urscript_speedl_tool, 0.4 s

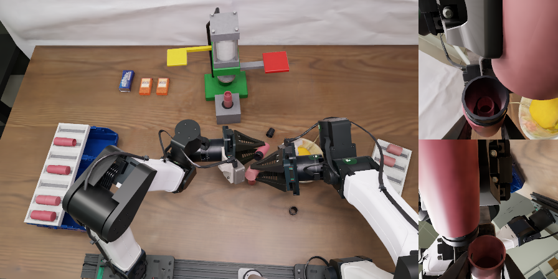R 58 653 219, -98 22 2, 16 79 -59, 25. L 71 683 290, 100 6 4, -2 83 -56, 23. Camera 856, -7 90 42, 100 8 0

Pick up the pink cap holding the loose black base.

speedl(in_tool([0.016, -0.033, -0.011, 0.02, 0.01, 0.01]), a=5) # right
rq_move(203) # right
speedl(in_tool([0.000, 0.000, 0.000, 0.00, 0.00, 0.00]), a=5) # left
rq_move(211) # left
